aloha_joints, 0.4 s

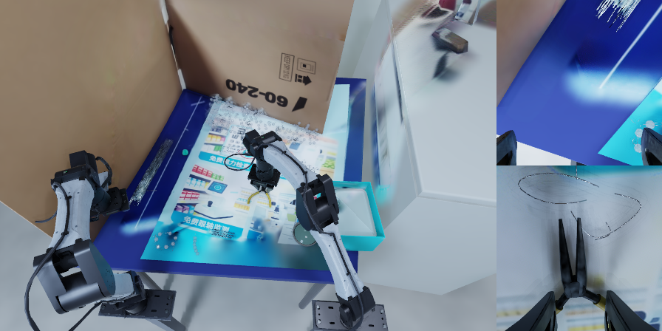R joints 33 146 134 -81 0 48, 402 -48 26, -4 -3 -100, -25 -97 4, 35. L joints 24 76 63 -68 0 0, 225 413 135, 14 7 -99, 41 -91 0, 84. Camera -154 -13 972, 57 2 -82, 6 -100 1
[0.427, 1.334, 1.097, -1.180, -0.001, 0.005, 0.85, 0.581, 2.553, 2.338, -1.405, 0.000, 0.833, 0.35]

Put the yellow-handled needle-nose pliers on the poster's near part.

[0.427, 1.334, 1.097, -1.180, -0.001, 0.005, 0.86, 0.575, 2.558, 2.312, -1.335, 0.000, 0.818, 0.36]
